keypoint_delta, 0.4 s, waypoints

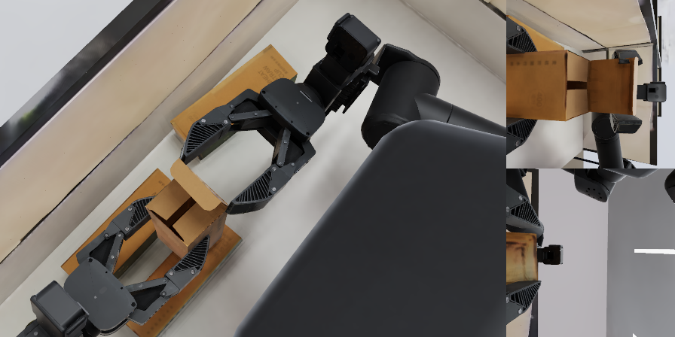R -49 524 89, -64 -43 -64, -71 0 71, 65. L -83 633 55, 65 33 68, 72 0 -69, 66. Camera 856, 0 98 19, 100 0 0

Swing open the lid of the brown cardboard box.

R502515502507475514513476507 L500500500492500508508500492
